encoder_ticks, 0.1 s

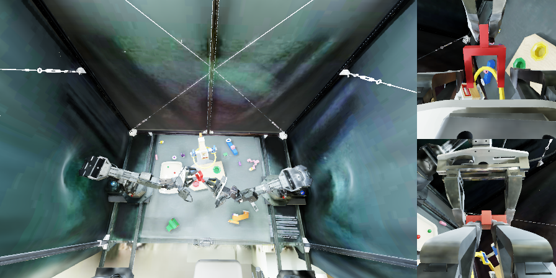R joints 15 3 39 44 -60 -88, 6 22 265, 37 92 10, 47 -28 84, 9. L joints -10 -21 40 71 29 -12, 41 63 256, 32 -84 -44, -45 28 -85, 60. Camera -218 19 1240, 44 -2 -90, 1 -100 2
2218,2086,2491,2552,1368,1049,9,1931,1814,2507,2852,2381,1909,60

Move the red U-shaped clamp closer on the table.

2218,2086,2491,2552,1368,1049,0,1912,1783,2517,2824,2406,1936,62
